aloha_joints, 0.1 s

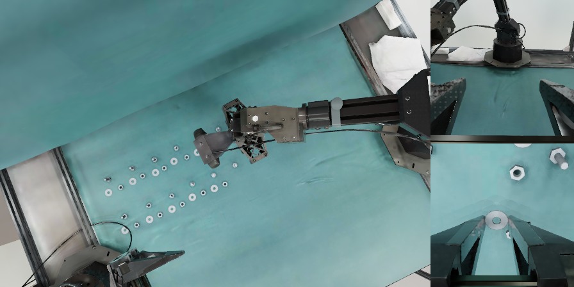R joints -25 33 -7 -1 66 -26, 194 -34 41, -1 -4 -100, 100 5 -1, 19. L joints 1 -57 69 -2 -15 1, 8 183 307, 3 -100 3, -100 -3 1, 62. Camera 136 75 760, 10 -5 -99, -42 -91 0
[0.015, -0.989, 1.212, -0.028, -0.255, 0.020, 1.00, -0.428, 0.573, -0.121, -0.009, 1.156, -0.459, 0.30]

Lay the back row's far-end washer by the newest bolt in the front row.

[0.015, -0.989, 1.212, -0.028, -0.255, 0.020, 1.00, -0.293, 0.586, -0.209, -0.008, 1.202, -0.429, 0.00]
